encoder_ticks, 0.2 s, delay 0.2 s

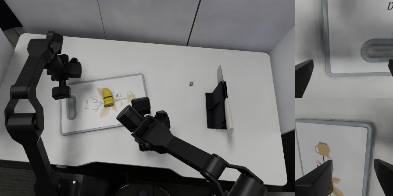R joints 57 104 67 -27 22 125, 285 18 88, 53 13 -83, -80 -24 -55, 47. L joints 7 125 107 -75 1 81, 406 342 64, -5 -2 -100, -96 -27 6, 86. Camera 36 -12 896, 38 2 -92, 9 -100 1
2691,3233,2813,1741,2295,3472,47,2128,3467,3261,1194,2058,2974,86

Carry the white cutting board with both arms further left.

2695,3227,2815,1736,2304,3483,46,2130,3458,3272,1190,2052,2969,86
